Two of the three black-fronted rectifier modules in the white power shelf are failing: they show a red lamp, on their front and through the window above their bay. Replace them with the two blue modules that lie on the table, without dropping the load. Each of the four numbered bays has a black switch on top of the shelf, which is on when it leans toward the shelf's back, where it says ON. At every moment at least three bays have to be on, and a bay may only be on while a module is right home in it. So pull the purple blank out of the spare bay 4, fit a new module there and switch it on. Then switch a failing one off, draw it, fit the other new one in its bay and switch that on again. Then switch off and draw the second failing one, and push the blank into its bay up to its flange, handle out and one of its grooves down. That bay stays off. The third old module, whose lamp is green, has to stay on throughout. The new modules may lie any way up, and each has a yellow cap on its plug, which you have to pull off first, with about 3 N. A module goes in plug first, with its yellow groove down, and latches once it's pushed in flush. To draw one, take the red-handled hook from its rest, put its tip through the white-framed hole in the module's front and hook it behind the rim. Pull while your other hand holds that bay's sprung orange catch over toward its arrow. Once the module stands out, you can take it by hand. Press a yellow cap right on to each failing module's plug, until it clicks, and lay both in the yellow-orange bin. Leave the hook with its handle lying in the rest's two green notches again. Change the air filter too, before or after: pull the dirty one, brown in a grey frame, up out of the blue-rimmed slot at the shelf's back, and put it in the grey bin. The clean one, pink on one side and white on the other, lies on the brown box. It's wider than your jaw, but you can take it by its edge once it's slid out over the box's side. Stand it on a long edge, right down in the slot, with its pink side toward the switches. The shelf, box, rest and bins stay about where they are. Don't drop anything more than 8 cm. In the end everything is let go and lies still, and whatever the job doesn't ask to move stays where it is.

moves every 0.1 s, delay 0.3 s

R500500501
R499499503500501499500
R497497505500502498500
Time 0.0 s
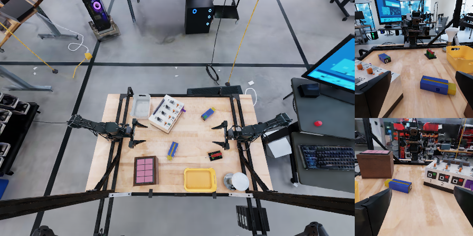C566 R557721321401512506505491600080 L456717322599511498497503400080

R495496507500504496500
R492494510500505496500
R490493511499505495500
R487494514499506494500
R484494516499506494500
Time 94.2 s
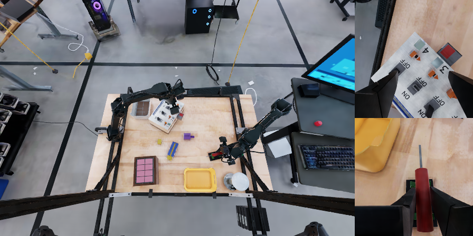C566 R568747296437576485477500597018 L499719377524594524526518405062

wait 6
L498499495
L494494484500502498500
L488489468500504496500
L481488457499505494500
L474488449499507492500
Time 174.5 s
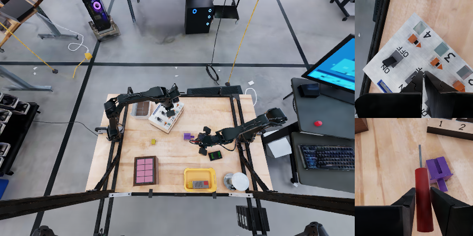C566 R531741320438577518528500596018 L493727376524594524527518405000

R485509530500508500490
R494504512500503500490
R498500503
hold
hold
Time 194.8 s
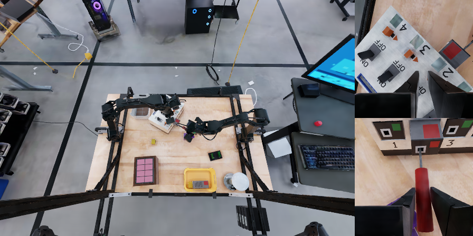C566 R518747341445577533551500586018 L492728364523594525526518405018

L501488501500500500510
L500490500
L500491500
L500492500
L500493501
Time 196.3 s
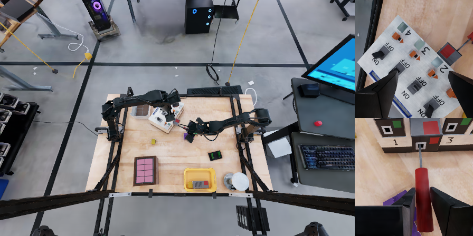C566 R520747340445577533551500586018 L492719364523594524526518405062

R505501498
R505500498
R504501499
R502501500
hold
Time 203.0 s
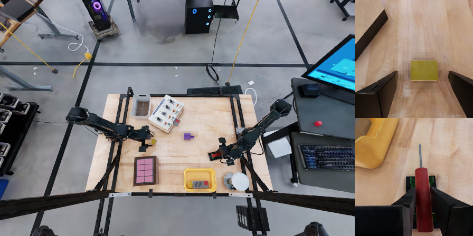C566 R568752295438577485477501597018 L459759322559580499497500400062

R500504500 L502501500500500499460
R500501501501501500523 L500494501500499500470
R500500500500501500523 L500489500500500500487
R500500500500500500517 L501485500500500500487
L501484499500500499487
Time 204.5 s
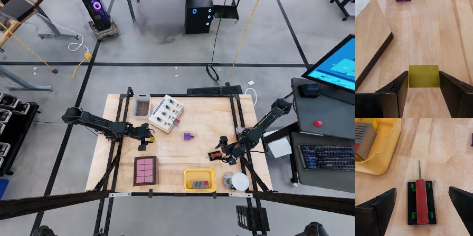C566 R568743296438577485478500597067 L461746321560580499497501400035

R494496501501502499500
R487490502501505498500
R480485504501507497500
R474482507501509496500
R468480510501510495500
R462480513501511495500
R457482517501512494500
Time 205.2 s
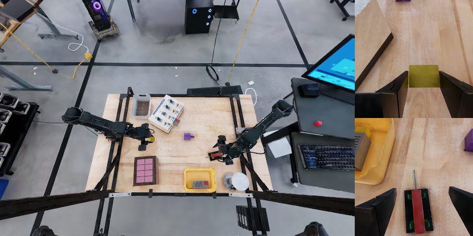C566 R562739297439579491485500599067 L461746321560580499497501400035

R452483523500514494500
R450487529500515493500
R448490536499515493500
R449494541499515493500
R452498546498515493500
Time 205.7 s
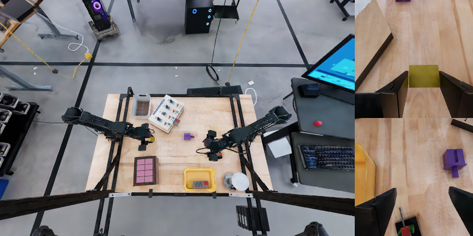C566 R541730305447585504507499600067 L461746321560580499497501400035

R456502549498514494500
R461506553497513494500
R467509553497512495500
R474510549497511496500
R479511545498510496500
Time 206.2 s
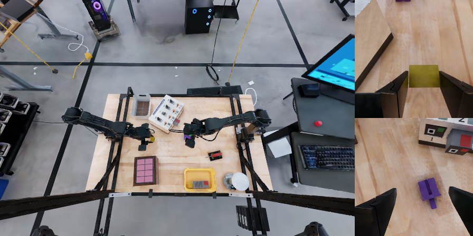C566 R517729327460591514532499595067 L461746321560580499497501400035

R486510538498508496500
R491508529498506498500
R495506516499503499500
R498502506
hold
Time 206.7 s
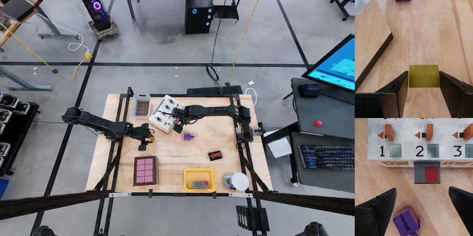C566 R506735348469594517548500588067 L461746321560580499497501400035

hold
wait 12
R498506501
R496512502
R495514502
R495514503
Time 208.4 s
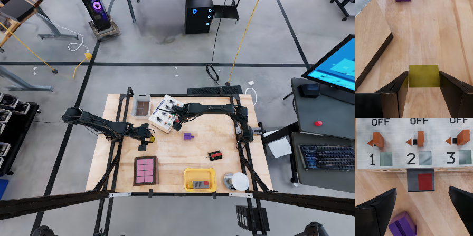C566 R505736352470594517550500587067 L461746321560580499497501400035

R495513503
R495514502500500501500
R497510502
R498507502
R498507501
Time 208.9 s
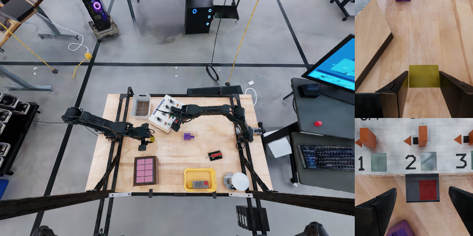C566 R503742353470594517550500587067 L461746321560580499497501400035

R498505500500500500462
R499501500500500500462
R500499500500500500474
R501500500500500500487
R500499500500500501487
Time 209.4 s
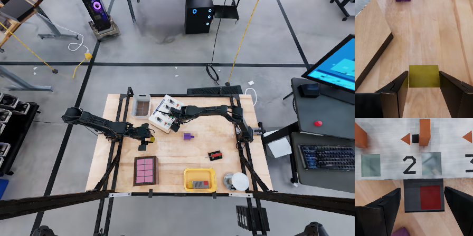C566 R501747354470594517550501587056 L461746321560580499497501400035

R500499500500500500486
R505500497
R510500494
R513501492
R513501492
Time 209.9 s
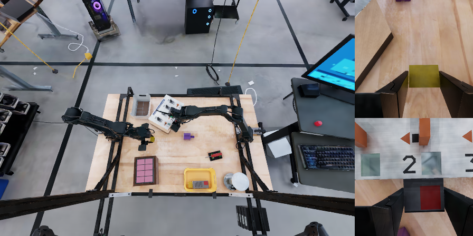C566 R502747354470594517550501587044 L461746321560580499497501400035

R513501493
R510500495
R510500494
R511500493
R513501492
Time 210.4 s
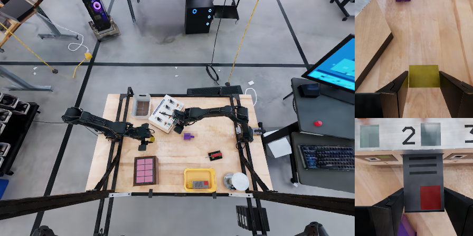C566 R508747350470594517550500587044 L461746321560580499497501400035

R513500493
R514500493
R510500494
R509500494
R509500495
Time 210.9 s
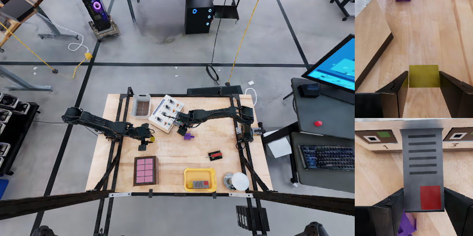C566 R513747347470594517550500587044 L461746321560580499497501400035

R510500494
R510500494
R509499495
R508500496
R507500496
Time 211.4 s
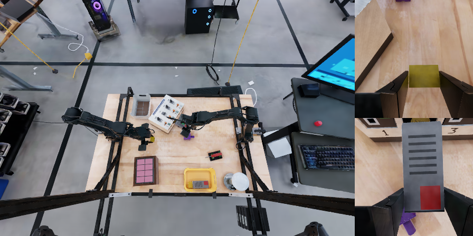C566 R519747344470594517550500587044 L461746321560580499497501400035

R505499496
R504500498
R504489498
R504476497
R502481499
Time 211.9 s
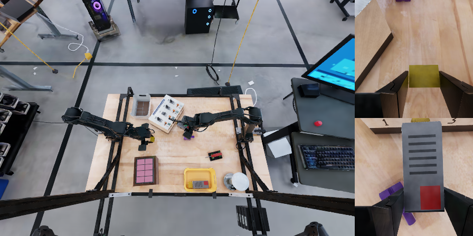C566 R522747342470594517550500587044 L461746321560580499497501400035

R501493500
hold
hold
hold
hold
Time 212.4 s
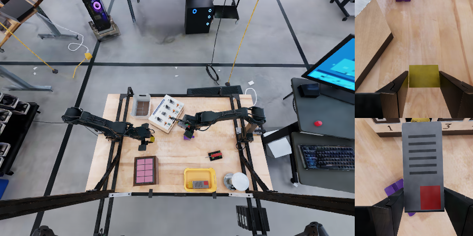C566 R523741341470594517550500587044 L461746321560580499497501400035

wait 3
R497497488498497500490
R492489457495491499490
R490481422491483497490
R497476403488479496490
R506477409489480495490
R508483438493487496490
R505493474497495498490
R501500495
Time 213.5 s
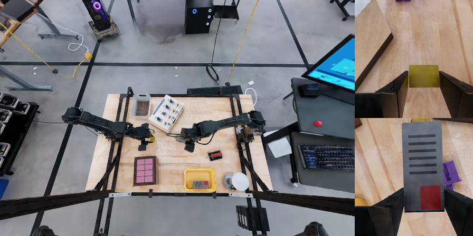C566 R521733311472596499529510595044 L461746321560580499497501400035

hold
hold
hold
hold
hold
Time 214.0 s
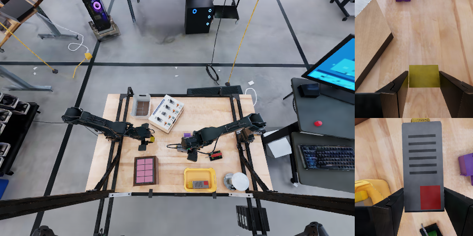C566 R523730300475597493522513597044 L461746321560580499497501400035

hold
L506497497499501500490
L524487489497504498490
L546476478494508496490
L561472470492511494490
L565475470491512494490
L557482475493510494490
L538489483496507496490
L516496492498503498490
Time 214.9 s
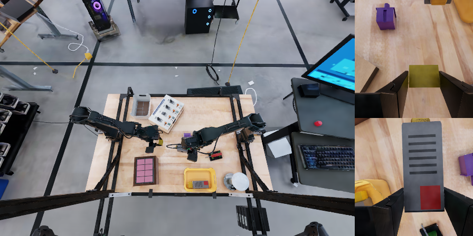C566 R523730300475597493522513597044 L480738312563576485486492401035

L504500499
hold
hold
hold
hold
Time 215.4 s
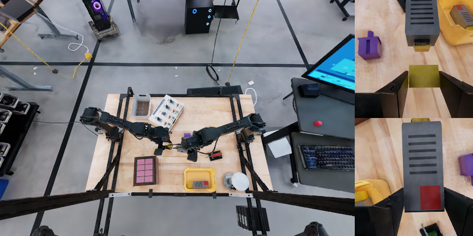C566 R523730300475597493522513597044 L492735307565572476478487403035

L504498499
L508496498500500501490
L507497499
L506497499
L506498499499501501490
L507498498
L505499499
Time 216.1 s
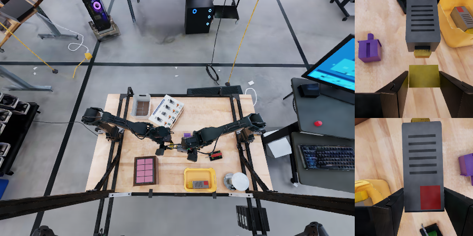C566 R523730300475597493522513597044 L495734306564573476478487403035

L504499499
L504500499
L504499499
L504499499
L505500499
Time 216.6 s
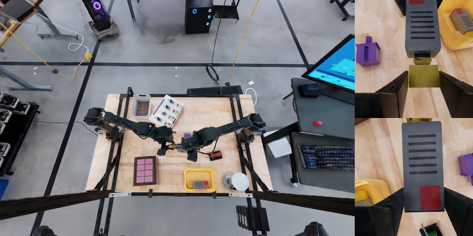C566 R523730300475597493522513597044 L497734306563573475478486404035

L506499499
L503499499
L503499499
L505498498
L506497499
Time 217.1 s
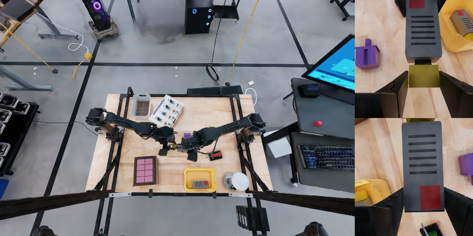C566 R523730300475597492522513597044 L499734305563574474478486404035

L505498499
L505499499
L505499499
L504498499
L502498500
